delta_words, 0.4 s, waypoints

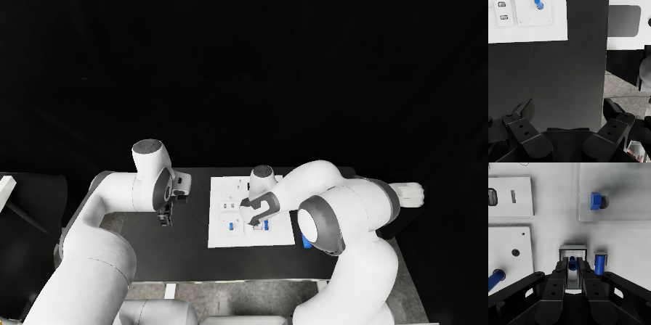R 81 1032 563, 0 100 -1, 100 0 4, 11. L -234 786 438, -1 100 -2, 1 -2 -100, 85. Camera 1093, 2 76 65, 100 -2 0

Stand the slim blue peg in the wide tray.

R right 1 down 16 away 2 tipaway 1 close 11
